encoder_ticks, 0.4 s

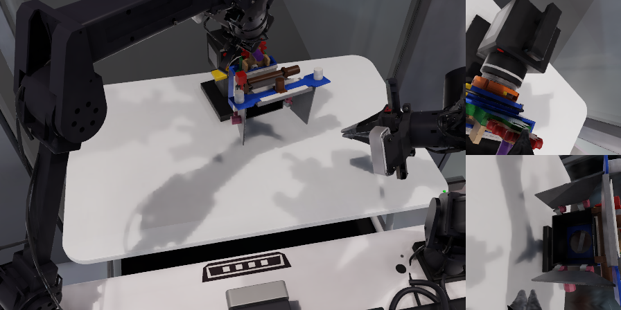R joints -21 56 19 -25 -64 -131, 218 -221 134, 50 76 -41, 50 14 86, 0. L joints -52 118 114 -47 -28 -90, 394 -80 225, 64 -17 -75, 52 -62 59, 0. Camera -271 78 698, 64 -12 -76, -19 -98 0
1812,2683,2266,1767,1316,555,0,1458,3391,3341,1518,1733,1026,0

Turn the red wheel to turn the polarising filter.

1805,2687,2270,1757,1320,549,0,1450,3442,3418,1477,1728,1011,0
